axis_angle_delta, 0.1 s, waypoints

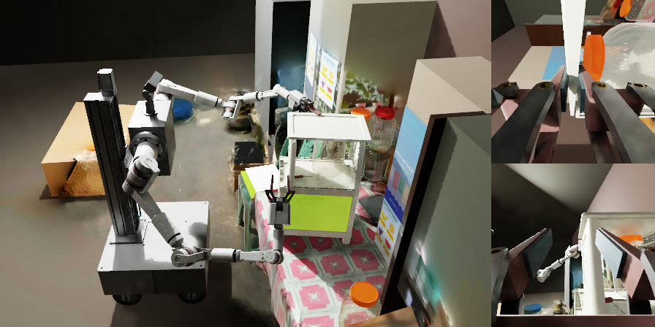R 629 -459 447, 8 77 63, 100 -10 0, 54. L 820 -150 562, 48 -87 0, 0 0 -100, 10. Base. Head -7 35. Camera 446 -1847 1467, 3 83 -56, 100 -3 0

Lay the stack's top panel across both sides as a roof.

right position: 0.0 0.0 0.1; rotation: -0.86 -0.12 -0.49 0.7; gripper: 5.5
left position: 0.0 -0.2 -1.1; rotation: 0.28 -0.83 0.47 0.4; gripper: 0.0
base: 0.0 0.0 0.1
head: 0.3 0.1
